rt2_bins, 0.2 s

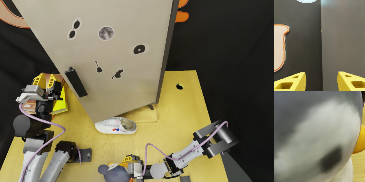R -112 94 118, 4 97 -22, 100 -3 2, 93. L 200 350 463, 87 -12 47, -14 -99 0, 34. Camera -194 27 927, 55 -2 -84, -6 -100 -2

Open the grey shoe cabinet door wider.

0 129 112 133 127 128 127 0 128 128 128 128 128 128 166
